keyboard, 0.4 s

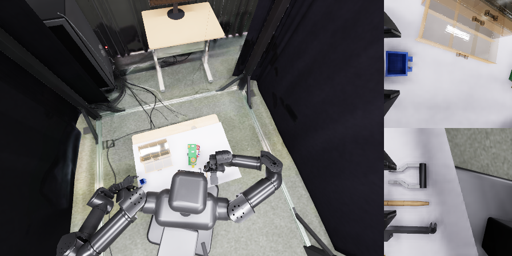R 163 1196 145, 1 99 -13, -100 1 -2, 51. L -368 1205 63, 54 80 28, 46 0 -89, 71. Camera 1294, 2 92 38, 100 -2 0

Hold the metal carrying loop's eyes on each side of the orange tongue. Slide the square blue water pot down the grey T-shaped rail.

R> d16 f8 s9 k2 q1
